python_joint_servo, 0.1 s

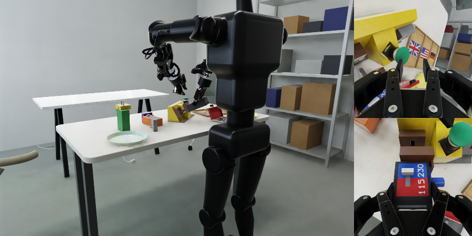R joints 93 -14 -20 95 -42 19 -38, 357 -43 118, 30 20 -93, 56 -83 0, 69. L joints -88 11 27 -62 -14 -19 5, 465 -37 181, 30 -71 -64, 25 -59 77, 37. Camera -728 878 369, 79 -57 -23, -59 -81 0
right.servo_j([1.615, -0.245, -0.356, 1.658, -0.730, 0.324, -0.671])
right.gripper.move(0.069)
left.servo_j([-1.532, 0.197, 0.469, -1.089, -0.240, -0.337, 0.080])
left.gripper.move(0.037)

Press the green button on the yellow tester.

right.servo_j([1.614, -0.245, -0.355, 1.658, -0.731, 0.325, -0.671])
right.gripper.move(0.029)
left.gripper.move(0.034)
